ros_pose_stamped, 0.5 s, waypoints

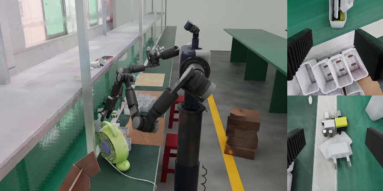R 581 -183 53, 0 64 -77, 100 1 1, 72. L 570 136 115, 38 -14 -91, -37 -93 -1, 52. Camera 84 1706 874, 13 -93 -34, -99 -14 0
right_pose: {position: {x: 0.5810, y: -0.1830, z: 0.0533}, orientation: {x: -0.661, y: -0.669, z: -0.242, w: 0.238}}
right_gripper: {position: 0.0721}
left_pose: {position: {x: 0.5695, y: 0.1363, z: 0.1150}, orientation: {x: 0.961, y: -0.184, z: 0.204, w: 0.035}}
left_gripper: {position: 0.0521}

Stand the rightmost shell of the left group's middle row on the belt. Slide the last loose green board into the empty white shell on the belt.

right_pose: {position: {x: 0.5850, y: -0.1881, z: 0.0646}, orientation: {x: -0.616, y: -0.712, z: -0.221, w: 0.255}}
right_gripper: {position: 0.0739}
left_gripper: {position: 0.0545}
